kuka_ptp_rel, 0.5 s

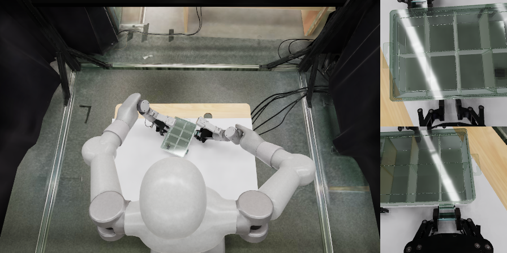R joints 53 42 -98 -77 53 4 18, 431 -63 24, 26 67 -69, 92 -38 -2, 26. L joints -62 18 94 -36 -19 -17 -65, 458 110 25, -18 -44 -88, -92 38 0, 18. Camera 2 -37 1374, 33 1 -94, 0 -100 -1

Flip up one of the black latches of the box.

R: PTP_REL {A1 13.94, A2 -18.68, A3 -4.34, A4 5.02, A5 4.19, A6 44.66, A7 0.35}
R: GRIP(14.2)
L: GRIP(18.5)
